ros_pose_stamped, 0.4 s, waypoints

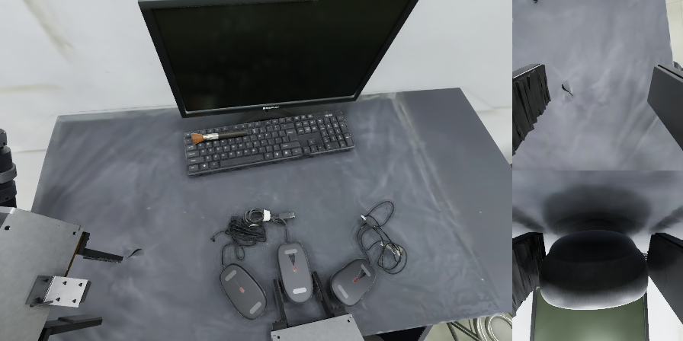R 583 -116 22, 37 78 -51, -90 43 1, 72. L 327 68 159, 18 -17 -97, -68 -74 0, 72. Camera 503 -50 555, 28 32 -91, 81 -59 4
right_pose: {position: {x: 0.5831, y: -0.1160, z: 0.0220}, orientation: {x: -0.462, y: 0.736, z: 0.266, w: 0.418}}
right_gripper: {position: 0.0716}
left_pose: {position: {x: 0.3268, y: 0.0681, z: 0.1589}, orientation: {x: 0.925, y: -0.359, z: 0.116, w: 0.045}}
left_gripper: {position: 0.0719}

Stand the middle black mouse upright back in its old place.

right_pose: {position: {x: 0.5747, y: -0.1316, z: 0.0486}, orientation: {x: -0.448, y: 0.739, z: 0.278, w: 0.419}}
right_gripper: {position: 0.0720}
left_pose: {position: {x: 0.3297, y: 0.0692, z: 0.1596}, orientation: {x: 0.925, y: -0.359, z: 0.117, w: 0.044}}
left_gripper: {position: 0.0720}
